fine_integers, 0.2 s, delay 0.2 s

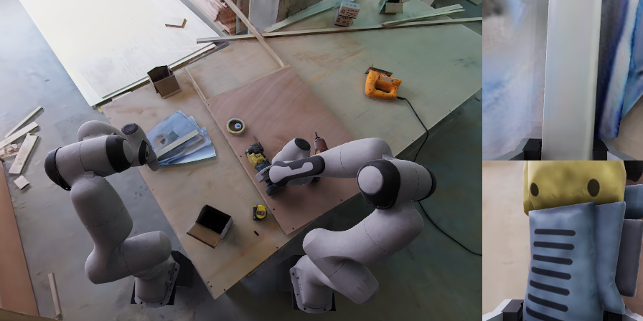R 403 -143 98, -10 36 -93, 54 -76 -35, 52. L 504 458 26, 0 0 -100, -76 -65 0, 33. Camera -93 -6 1224, 45 0 -89, 3 -100 2
40274,-14306,9785,-26407,-8046,-128,5187,50373,45841,2574,28498,-13152,-6,3266

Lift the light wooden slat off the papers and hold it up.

40288,-14304,9836,-26407,-8046,-128,7773,50365,45838,2570,28487,-13155,-24,0
